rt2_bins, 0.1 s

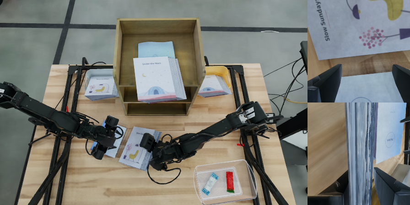R -96 46 93, 26 69 -68, 25 63 73, 22. L -67 185 90, -3 -61 -79, -88 40 -28, 56. Camera -304 10 1029, 41 1 -91, 0 -100 -1

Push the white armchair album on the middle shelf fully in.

0 128 127 130 130 127 128 255 129 129 129 125 124 127 80
